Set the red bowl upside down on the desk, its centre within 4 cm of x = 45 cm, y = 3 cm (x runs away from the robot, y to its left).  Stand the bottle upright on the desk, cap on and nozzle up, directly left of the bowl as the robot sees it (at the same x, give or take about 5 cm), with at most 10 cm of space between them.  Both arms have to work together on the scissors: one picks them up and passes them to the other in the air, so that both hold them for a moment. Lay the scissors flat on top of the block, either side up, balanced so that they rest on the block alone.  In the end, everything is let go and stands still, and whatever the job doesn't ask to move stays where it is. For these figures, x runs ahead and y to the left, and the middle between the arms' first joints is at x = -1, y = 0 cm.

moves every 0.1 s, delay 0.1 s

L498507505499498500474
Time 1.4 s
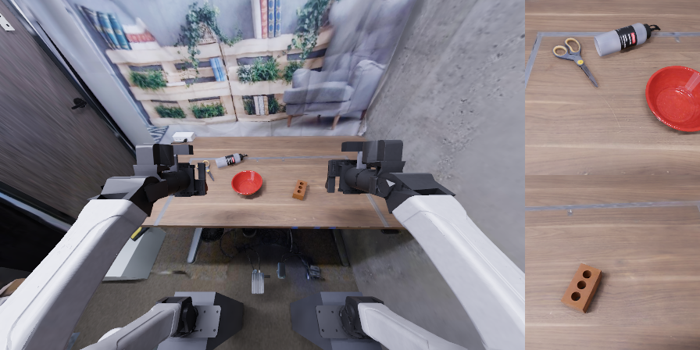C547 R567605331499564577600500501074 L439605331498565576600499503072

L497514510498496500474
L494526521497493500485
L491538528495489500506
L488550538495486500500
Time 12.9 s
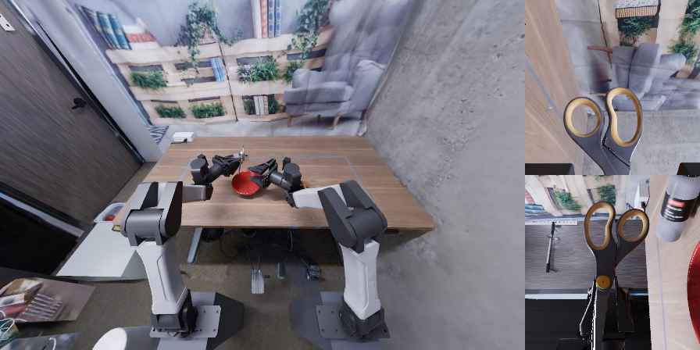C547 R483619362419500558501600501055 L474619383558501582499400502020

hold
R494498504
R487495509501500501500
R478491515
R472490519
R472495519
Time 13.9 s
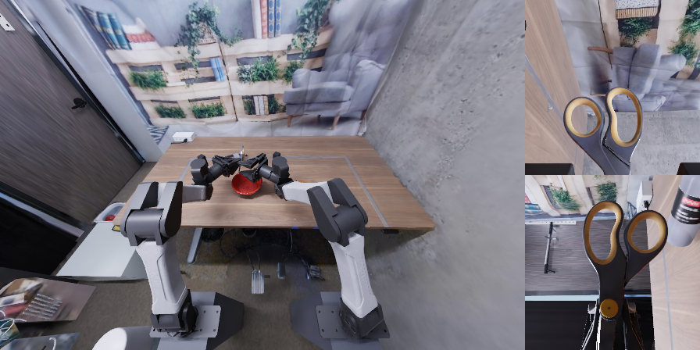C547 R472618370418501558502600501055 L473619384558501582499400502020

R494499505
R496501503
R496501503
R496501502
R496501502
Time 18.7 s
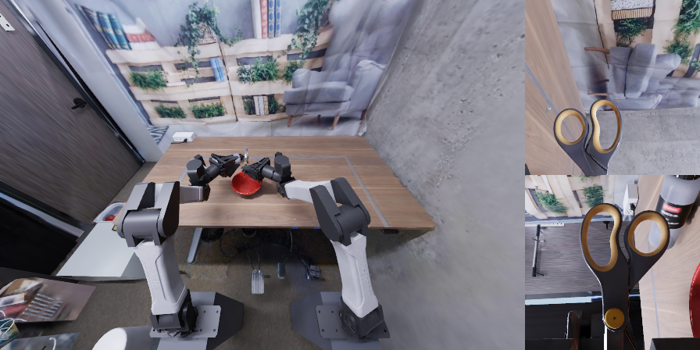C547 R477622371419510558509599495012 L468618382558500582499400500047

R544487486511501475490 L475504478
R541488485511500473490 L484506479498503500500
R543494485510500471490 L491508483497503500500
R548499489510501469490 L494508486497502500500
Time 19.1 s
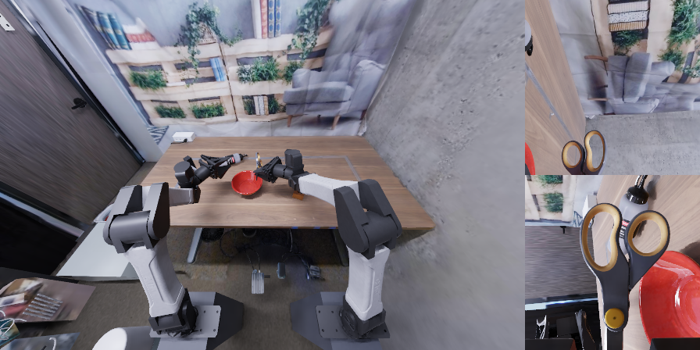C547 R491624366425534557535593491012 L460617379557499582499400499047

R555503491510502466490 L495508488496501500500
R559503493510503463490 L496509489496500500500
R567502492510503457490 L495508490496500500500
R573500492510502453490 L495508490496500500500
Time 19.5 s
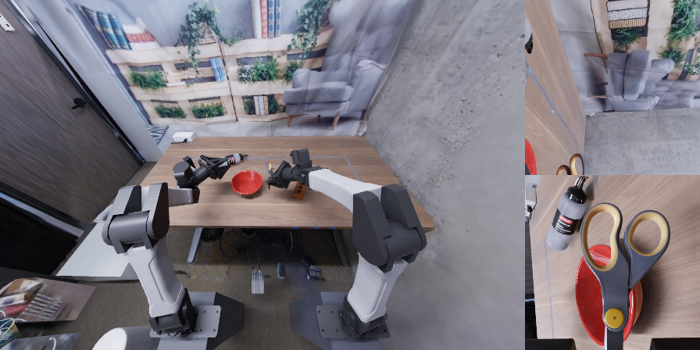C547 R506633358442562553566574486012 L460617378558499581499400499047

R578500492510501450490 L496506493
R581501491509501449490 L497504495
R576503491507501453490 L499503497
R571504489505501457490 L500502499
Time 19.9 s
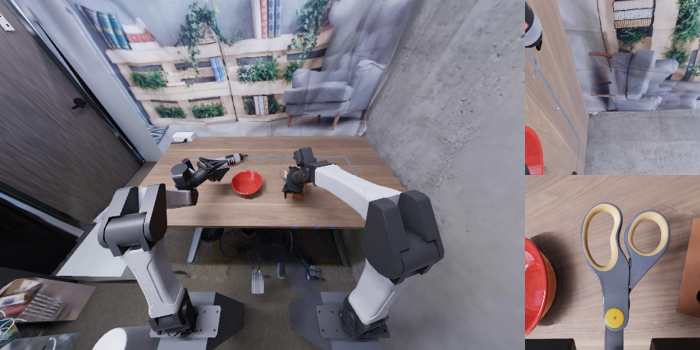C547 R527639351475583551592536486012 L459619376558501582499400502047

R557510489503501466490
R546518486500501473490
R532521489500501483490
R521520494502501489490
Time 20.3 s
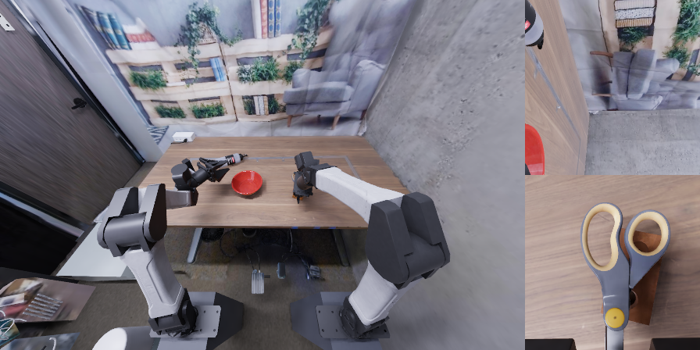C547 R541645348502586552599506486012 L459619376558501581499400502047

R513517497502500494490
R510517496500500495490
R508516497500500496490
R507518497500500497490
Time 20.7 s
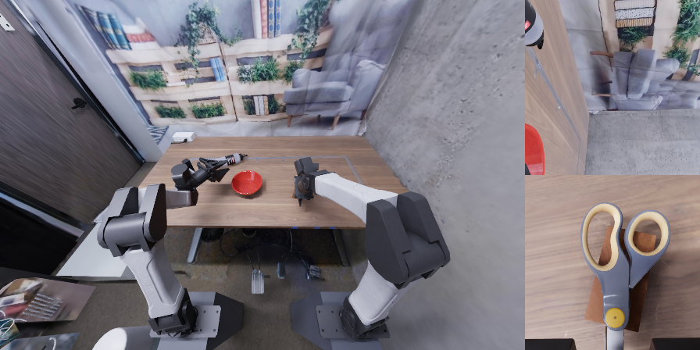C547 R543649349506584555599502486012 L459619376558501581499400502047

R507517495498500497490
R508514492497500497490
R508510493498500497490
R507508494498500497490
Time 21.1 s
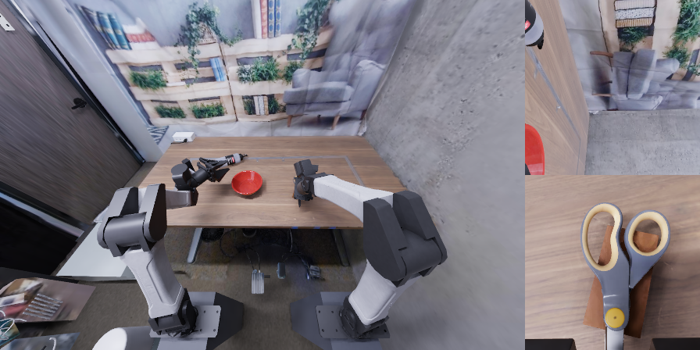C547 R543651349506583555599502486012 L459619376558501581499400502047

R507507494498500497490
R507507495498500497490
R507507495498500497490
R505506495
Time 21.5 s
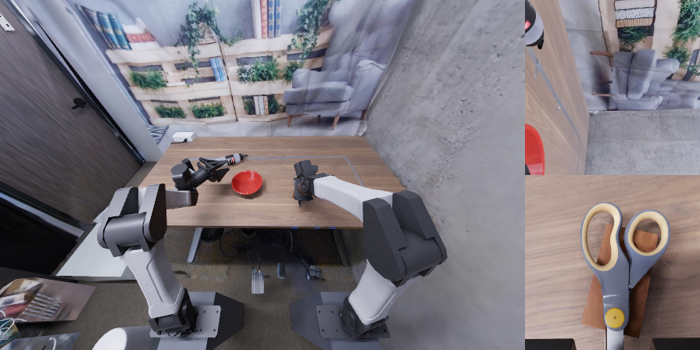C547 R544652349506583555599501487012 L459619376558501581499400502047

R503504496
R502503497
R501502498
R500502498
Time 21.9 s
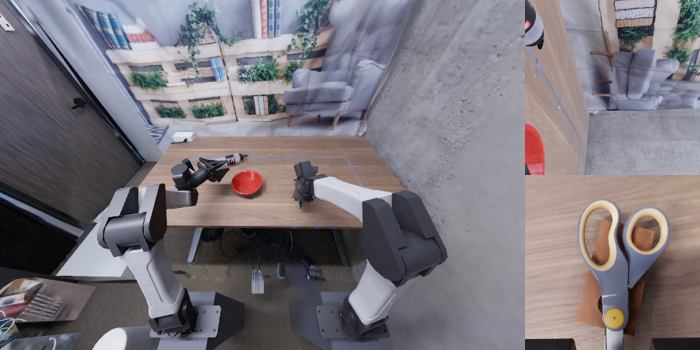C547 R545653348508583555599499487012 L459619376558501581499400502047

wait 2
R500501499500500500524 L501499498500499501500
R500501499500500500524 L503497495499498503500
R499491499501500501521 L507498491495496505500
R497478501503500501500 L510496488494495507500
R497464498504500502500 L513497487492493510500
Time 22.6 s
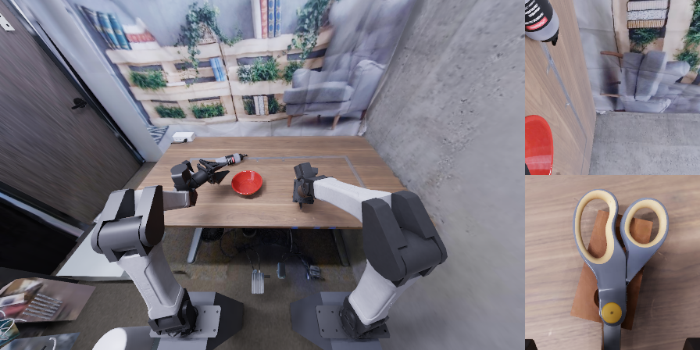C547 R545654346509585552599498487035 L459621373556509582501401510047

R497448499506500502500 L518501486489493511500
R503435499510499503540 L521506484486492513500
R507430500514497503540 L519508484485491514500
R519429492515494503526 L518510484483490515500
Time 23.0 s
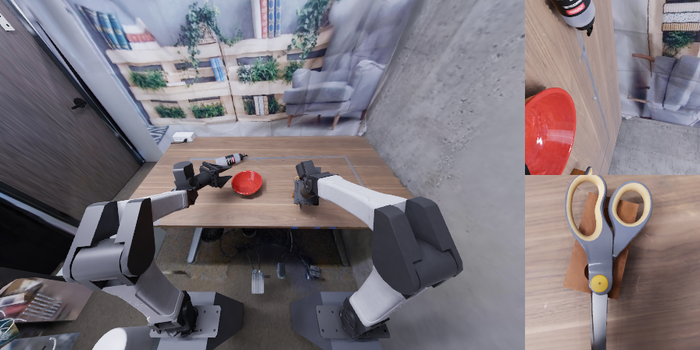C547 R547647340510587549599496487060 L464622366550531581509405531047

R531433485514492502500 L517512485482489515500
R536441478512491501500 L517511486482488515500
R533450476510489500500 L516505490483488516500
R525459478508489500500 L514498493484488515500
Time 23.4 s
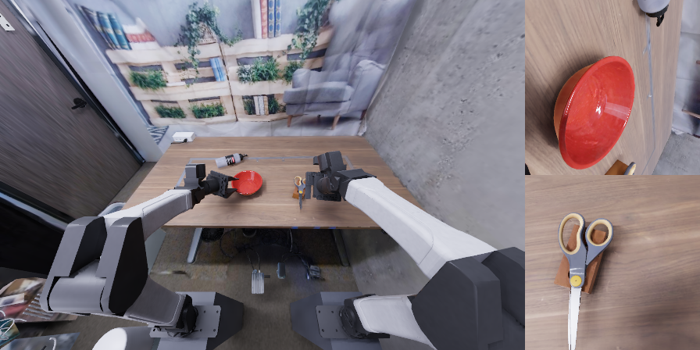C547 R558628335508580559600498490075 L471632354538562569519422560047

R520465481506489501500 L513494495486488514500
R512473486505490501500 L511494496488488512500
R508477490505492501500 L510496497489489510500
R501481495505493501500 L507496500492491508500
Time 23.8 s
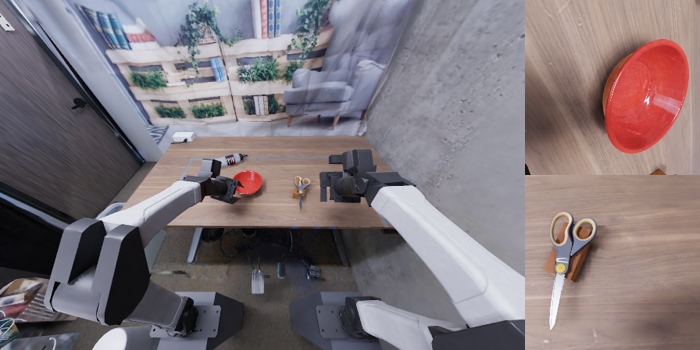C547 R566621328504579561600497497075 L475635346522582553525443578047

R499483498505495501500 L505499502494492506500
R497485501505497502500 L504501507497494504500
R498485501505498502500 L504501509499496502500
R499485501505499502500 L505499510
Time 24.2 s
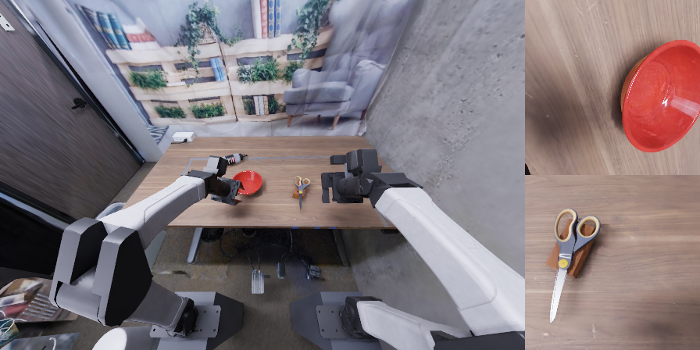C547 R567620327502579561600497501075 L476635343514587547523451584047

R499485501505499501500 L506497510
R499487501505499501500 L506497509
R499490502504499501500 L506497509
R499493502 L505498507
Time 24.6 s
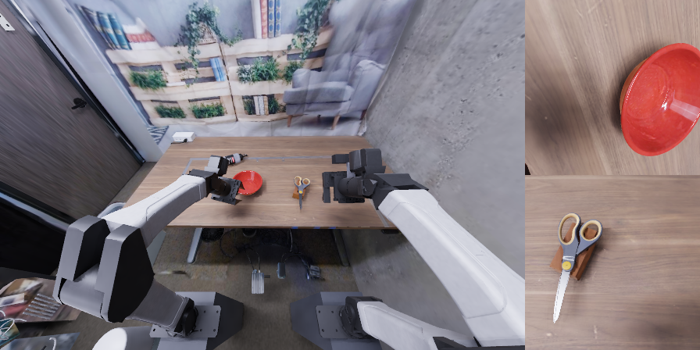C547 R566618327500578563600499502075 L476635344513587547523451584047

R500496503 L503499504
R500496503 L502499503
R500496503 L501499502
R500497503
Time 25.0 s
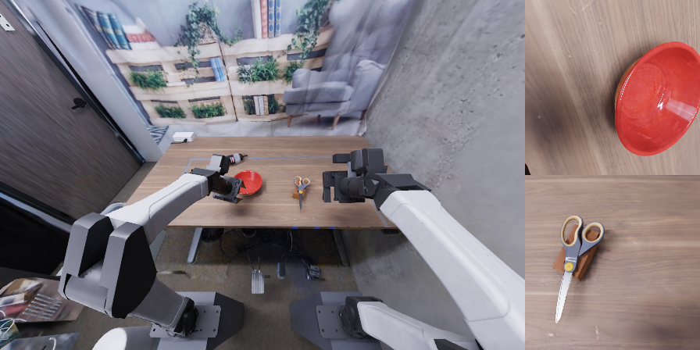C547 R566617327499577564600499502075 L477635345513587547522451584047

R500498502
hold
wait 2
L496509504
L492518509499500501500
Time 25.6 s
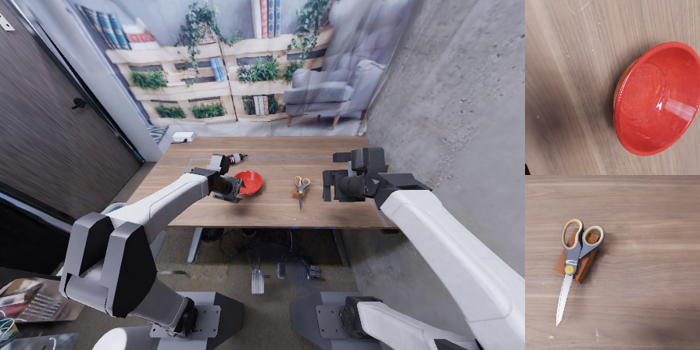C547 R566616327499576565600499502075 L477635346513587548522451584047

L488529516
L486538520
L488538522
L493536520
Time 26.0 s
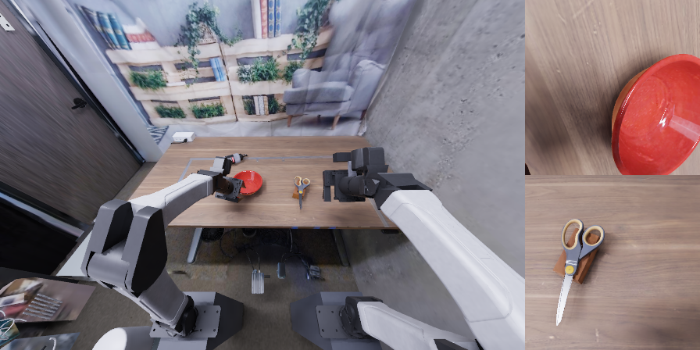C547 R566616328499576565600499502075 L476644352511587547522451585047

L499525517501501499500
L500516516
L499506510
L498501505
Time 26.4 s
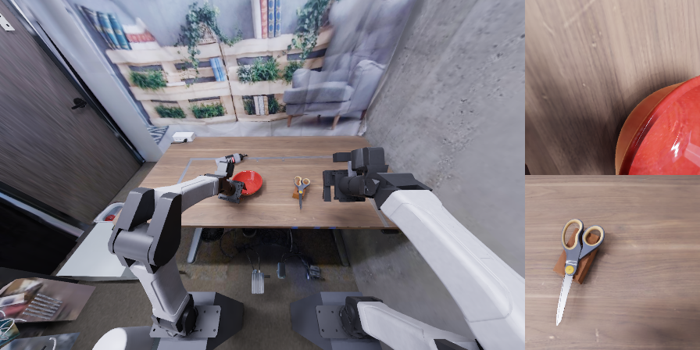C547 R566616328499576565600499502075 L476654357511588547522452585047

L497499503
L497498503
L497498503
L497499502
L497499501
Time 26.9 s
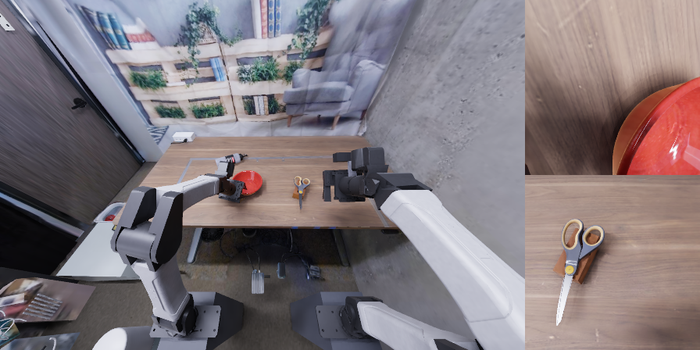C547 R566616328499576565600499502075 L476654358511587547522451585047

L498500500
hold
hold
hold
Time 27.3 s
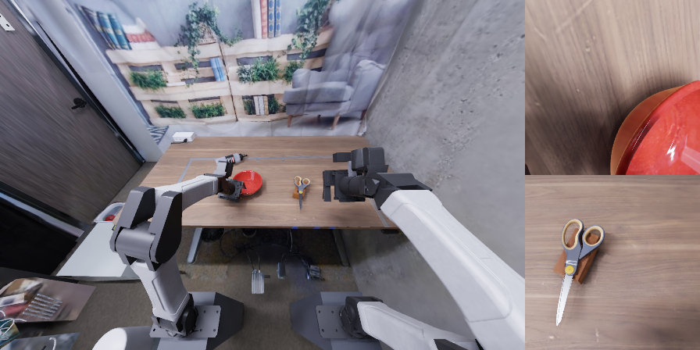C547 R566616328499576565600499502075 L475653358512587548522451584047

hold
hold
L499501500500500500460
L499501500500500501460
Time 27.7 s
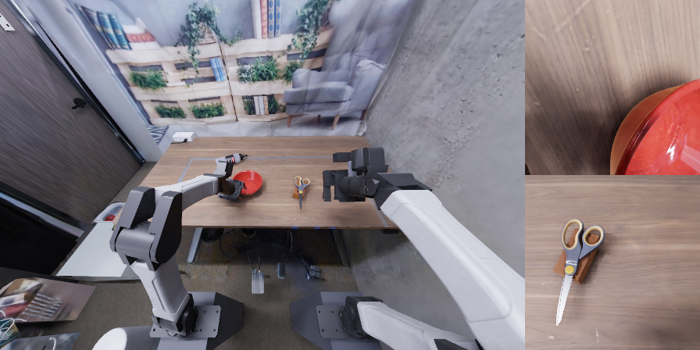C547 R566616328499576565600499502075 L475653358512587548522451584039

L500501499500500501469
L500501499500500500490
L500501499500500500494
L500501499500500500494
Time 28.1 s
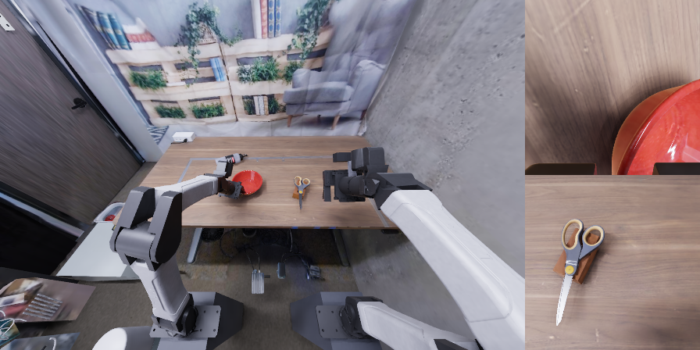C547 R566616328499576565600499502075 L475653358512587548522450584007

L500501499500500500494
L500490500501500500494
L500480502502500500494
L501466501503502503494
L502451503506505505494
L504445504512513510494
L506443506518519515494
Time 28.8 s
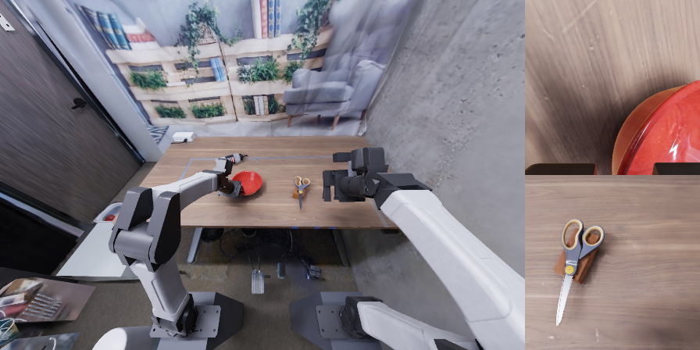C547 R566616328499576565600499502075 L475650357511589545526454585007

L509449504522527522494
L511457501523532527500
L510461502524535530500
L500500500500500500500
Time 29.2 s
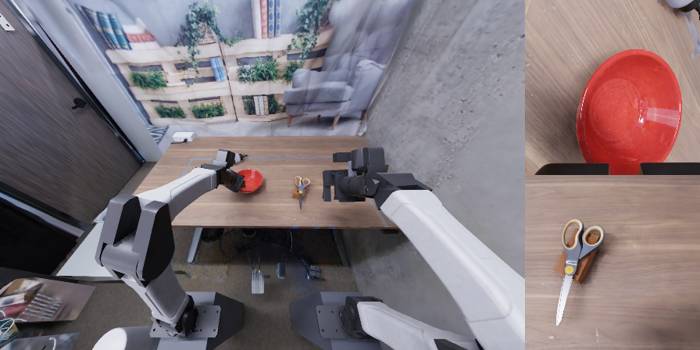C547 R566616328499576565600499502075 L477638359510580559555446564000

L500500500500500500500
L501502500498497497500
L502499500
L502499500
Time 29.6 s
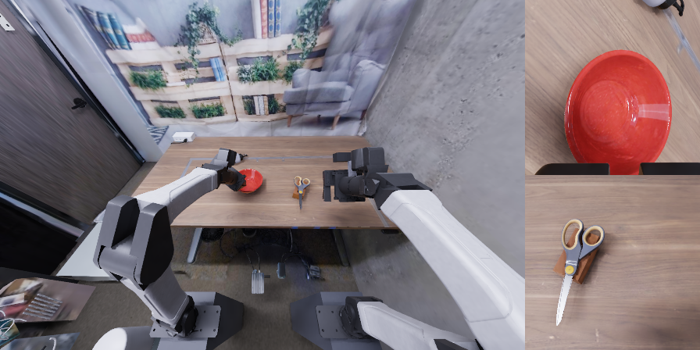C547 R566616328499576565600499502075 L477637359509579561560446560000

L502499500
L501501499498496497540
L498503498496492493540
L495508496492486488538
L492513493489481485517
L490519489485478483500
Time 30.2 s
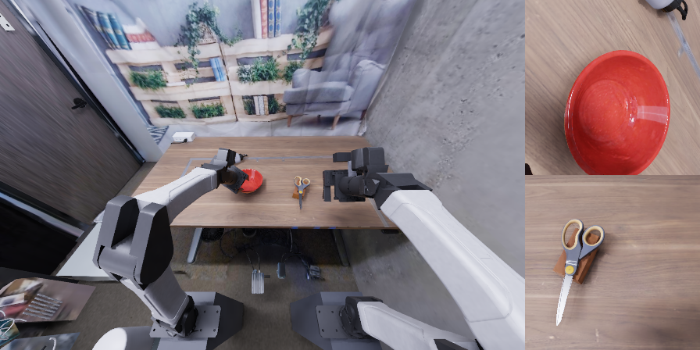C547 R566616328499576565600499502075 L477637360510579560552444565045

L490525486483478483500
L494533489484482486500
L497539495486486489500
L501542501490491492500
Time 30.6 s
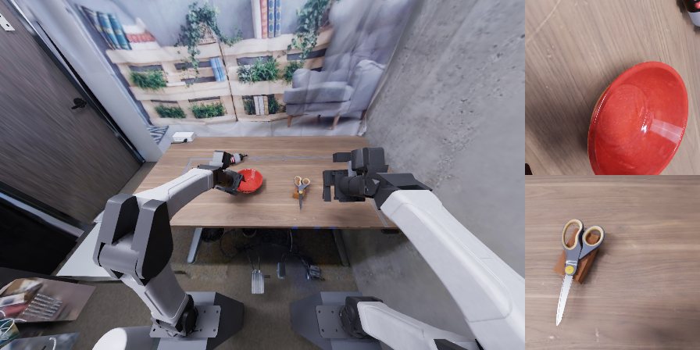C547 R566616328499576565600499502075 L475641359511584553531446579045

L503541505493494495500
L502534505495496497500
L502528504496497498500
L501517501497498498500
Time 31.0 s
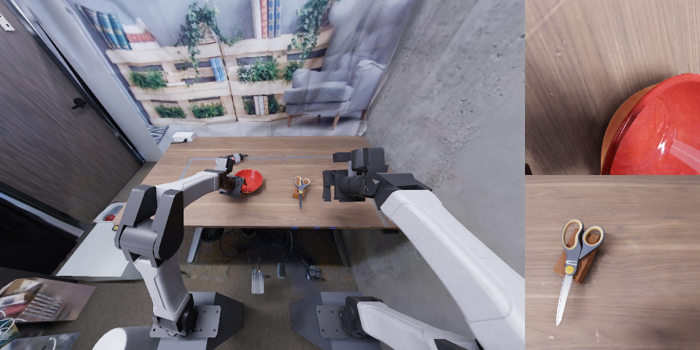C547 R566616328499576565600499502075 L476651362512586550524449582045

L500509498498498499500
L500505497
L500504497
L500504497
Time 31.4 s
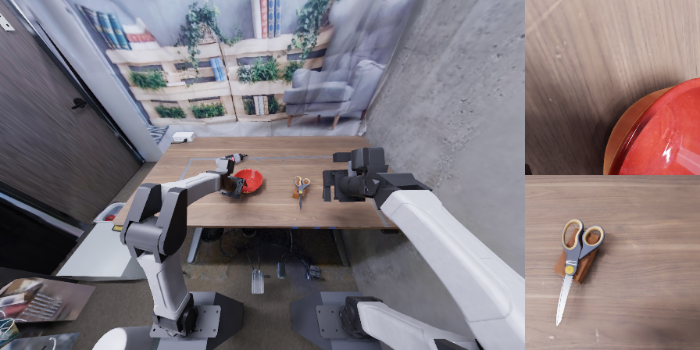C547 R566616328499576565600499502075 L476654363512586550524449583045

L500504496
L500504496
L500505496
L499504496
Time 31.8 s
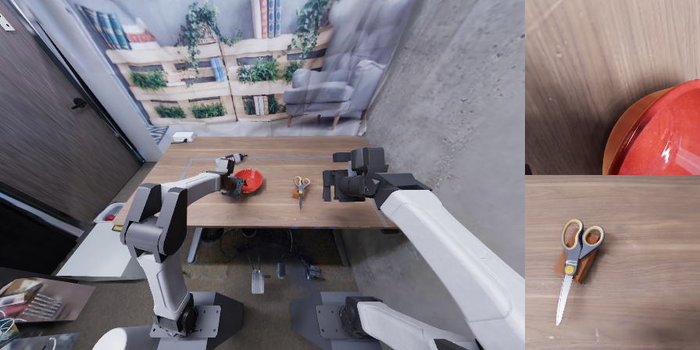C547 R566616328499576565600499502075 L476654363512586550522449583045

L499504497
L499502498
hold
hold
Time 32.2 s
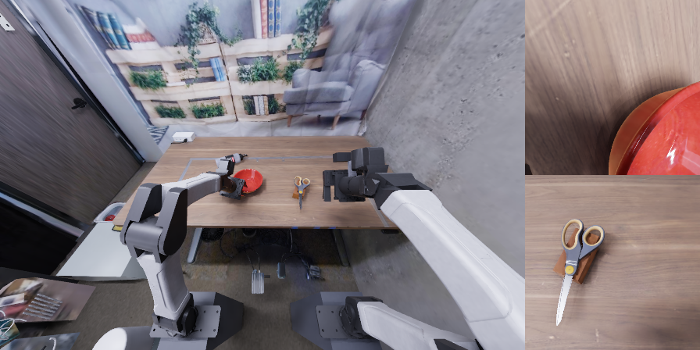C547 R566616328499576565600499502075 L476655362512587549522450584045

hold
hold
L500500500500500500460
L500500500500500500460
L500500500500500500469
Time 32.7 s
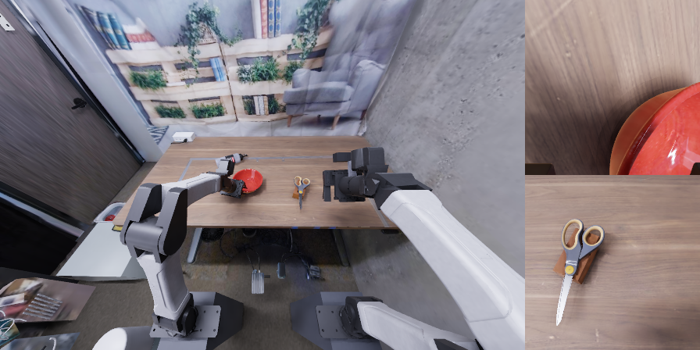C547 R566616328499576565600499502075 L476655362512587549522450584021

L500500500500500500490
L500499501500500500493
L500499501500500500493
L500499501500500500493
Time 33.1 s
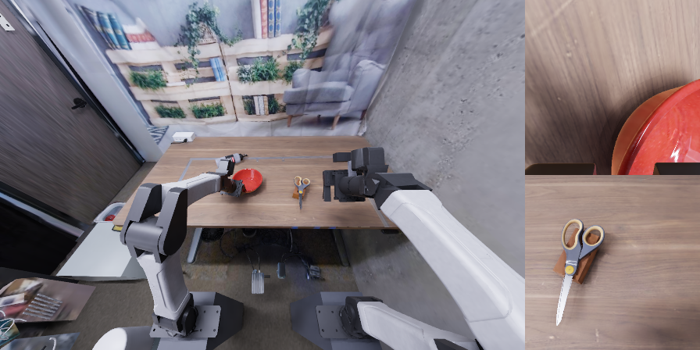C547 R566616328499576565600499502075 L476655362512587548522450584007

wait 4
L501488502501500499493
L501478504502500499493
L501462503504503501493
L502448503507505503493
L505441505513513509493
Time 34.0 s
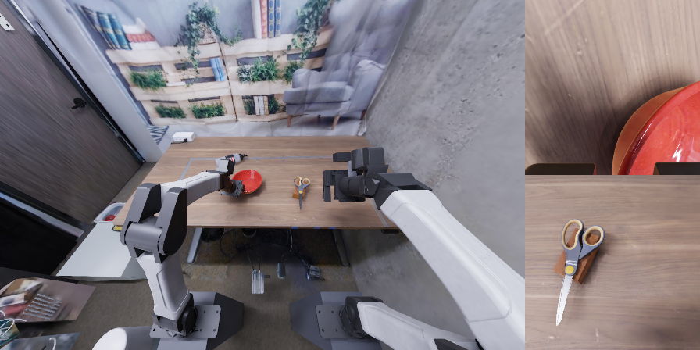C547 R566616328499576565600499502075 L475654360511589544523455586007

L506437509519519514493
L509440510524527520493
L511447506526533526493
L511452506528536529493
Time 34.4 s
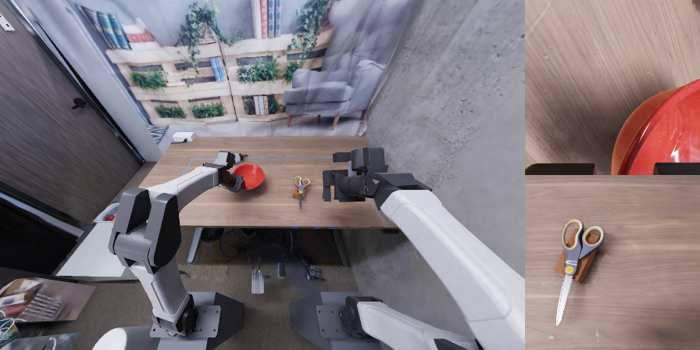C547 R566616328499576565600499502075 L476643360509585552544450575007

L509453506528537531493
L507457502527537533493
L505462499526537534493
L505467497526536536493
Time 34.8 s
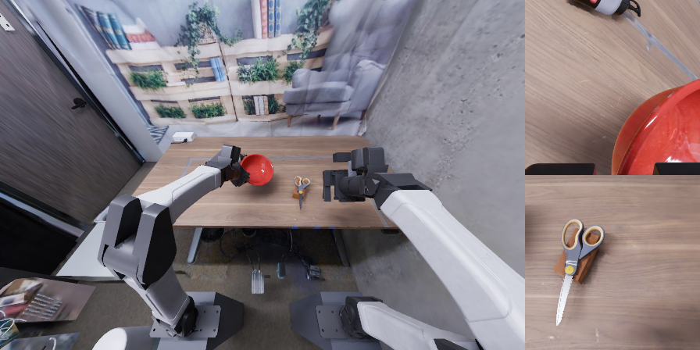C547 R566616328499576565600499502075 L481631364511570570578450537007

L505471496525534537493
L505475495525532539493
L505476496526531541493
L505478496526529542493
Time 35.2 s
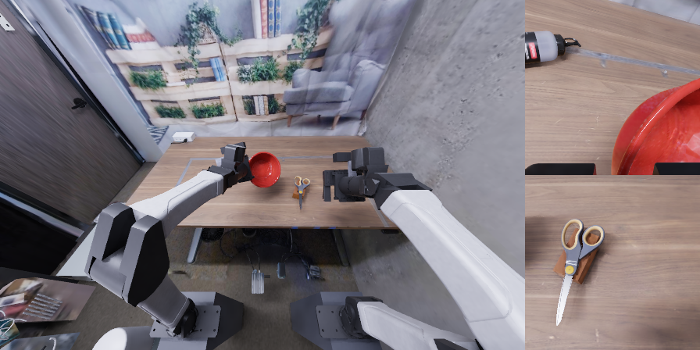C547 R566616328499576565600499502075 L484625365518555581597476496007

L504479496526527543493
L503482496527524544493
L503484497528522545493
L503487497529519545493
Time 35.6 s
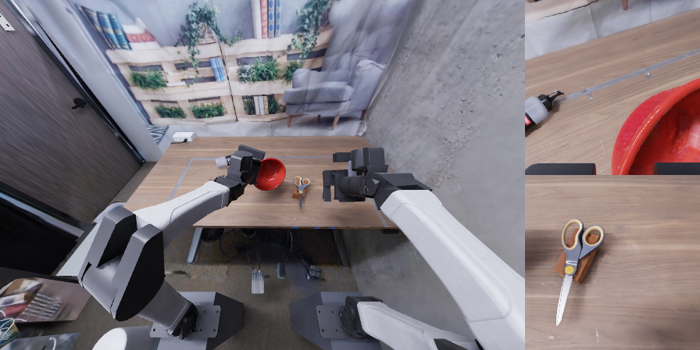C547 R566616328499576565600499502075 L488621366524540589593518467007

L502489497529516545493
L502491498529513544493
L502494499528511544493
L504500500527510544493
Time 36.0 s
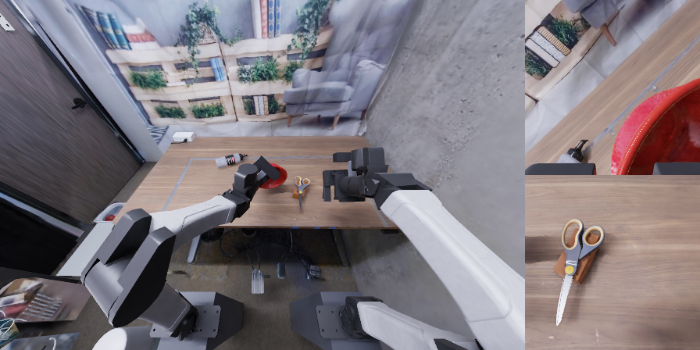C547 R566616328499576565600499502075 L491617366529518594571562466007

L505508499526509544493
L507509498526509543493
L509506498526509542493
L511503497523509537493
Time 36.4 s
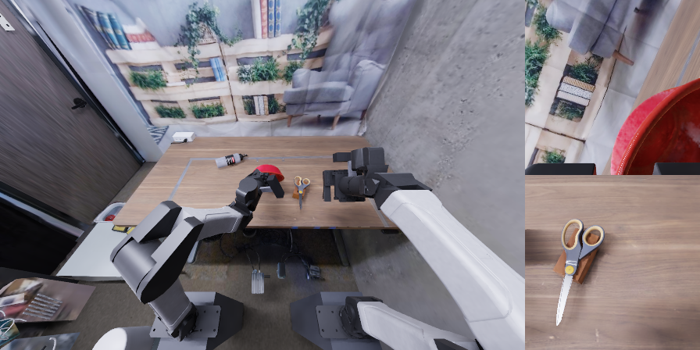C547 R566616328499576565600499502075 L493616367534501594540591485007

L512502497520508533493
L510509497515507524493
L507516497511505518493
L505524497506503512493
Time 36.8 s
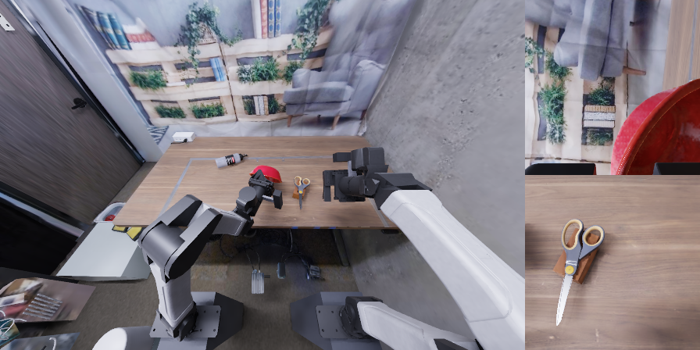C547 R566616328499576565600499502075 L496618367542492591513599503007

L503527497503502508493
L501521497503501504493
L501515497503501502493
L501507498
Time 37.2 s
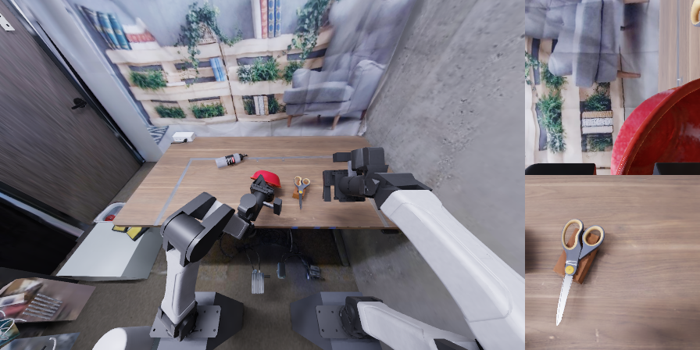C547 R566616328499576565600499502075 L497626367544491590507600507007

L500503498
L500500498
L500500498
L500500498
L500500498
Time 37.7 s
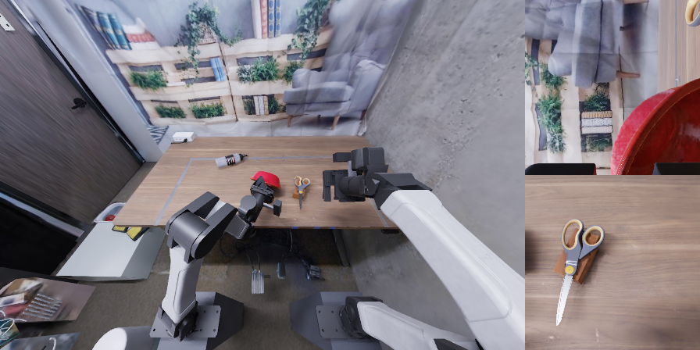C547 R566616328499576565600499502075 L498627367544490589507599507007

hold
hold
hold
hold
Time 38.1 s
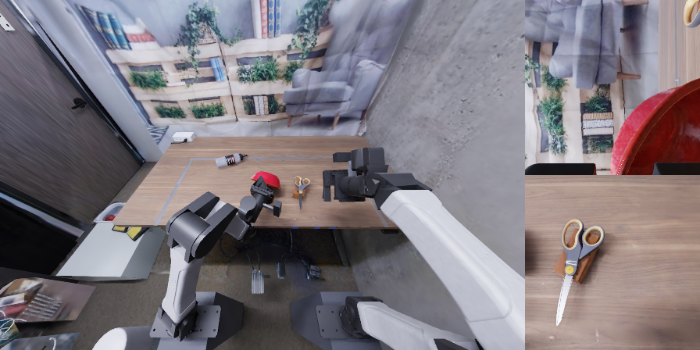C547 R566616328499576565600499502075 L498627366545490589506599508007

hold
L497498496498500500514
L495497491496500501500
L493499487493500503509
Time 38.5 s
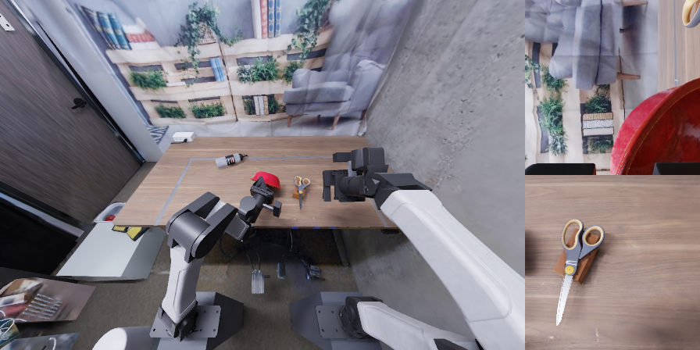C547 R566616328499576565600499502075 L497628365545492589505600507015

L493493485493500502493
L494488486493500501509
L494497486491500503510
L494503488490499503518
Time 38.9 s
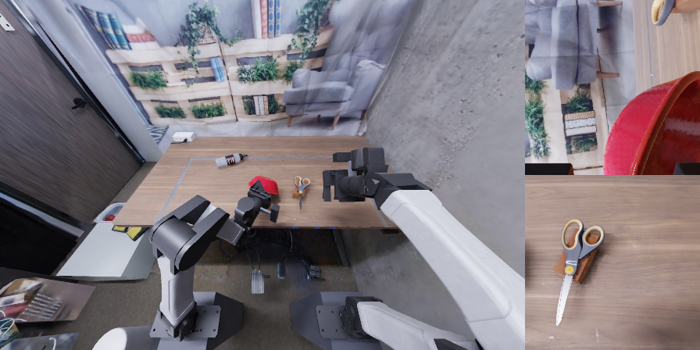C547 R566616328499576565600499502075 L495631361545505589498600495025

L495502489490499502510
L496500491491499501517
L497500492491499501510
L498503494491499501519
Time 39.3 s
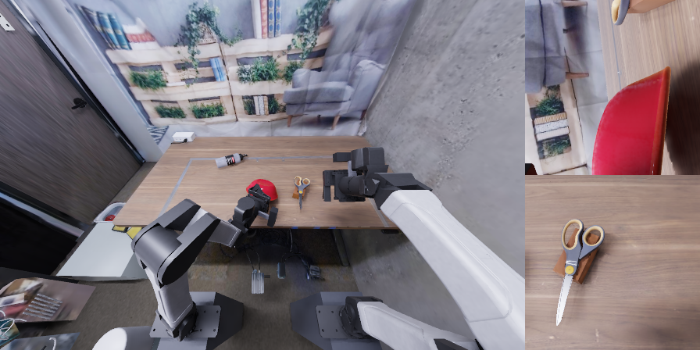C547 R566616328499576565600499502075 L493638358544522587490598481046

L499505495491499501512
L500507496491499501516
L501508498491499501508
L503504500492499501509
